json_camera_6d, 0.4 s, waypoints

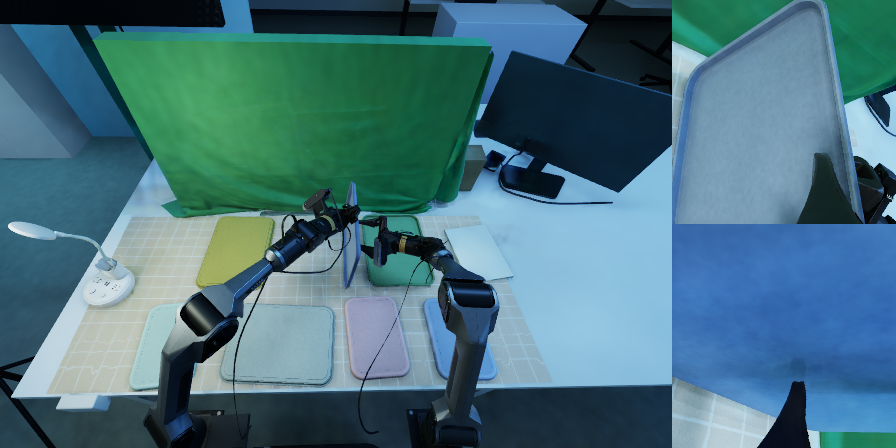R 78 34 912, -86 -17 48, 2 -95 -30, 75. L 39 -28 830, 50 -25 83, 71 -43 -56, 43. Camera 870, 2 -63 -78
{"right": {"position": [0.078, 0.034, 0.912], "rotation": [-0.511, 0.245, -0.824, 0.024, -0.954, -0.298], "gripper": 0.075}, "left": {"position": [0.039, -0.028, 0.830], "rotation": [-0.501, -0.865, 0.037, 0.706, -0.433, -0.560], "gripper": 0.043}}

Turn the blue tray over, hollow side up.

{"right": {"position": [0.078, 0.034, 0.912], "rotation": [-0.511, 0.245, -0.824, 0.023, -0.954, -0.298], "gripper": 0.076}, "left": {"position": [0.056, -0.018, 0.840], "rotation": [-0.497, -0.866, 0.053, 0.711, -0.442, -0.547], "gripper": 0.034}}
